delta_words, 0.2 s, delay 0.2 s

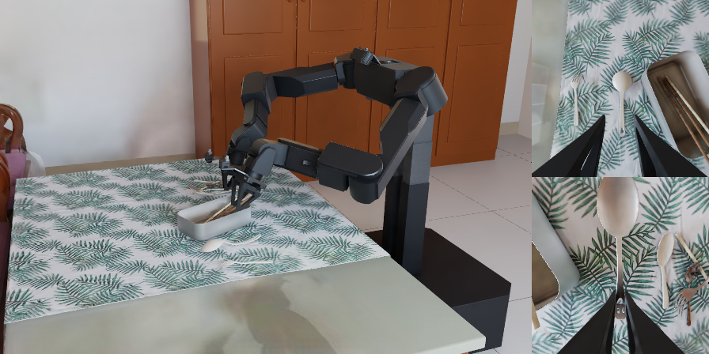R -131 720 1878, -31 95 -4, -28 -5 96, 13. L -81 655 1567, -45 87 -22, -37 4 93, 40. Camera 782, 0 34 94, 100 0 0

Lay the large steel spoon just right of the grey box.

R left 18 down 21 near 22 tipaway 1 ccw 3 tipleft 1 close 13 L right 0 open 1
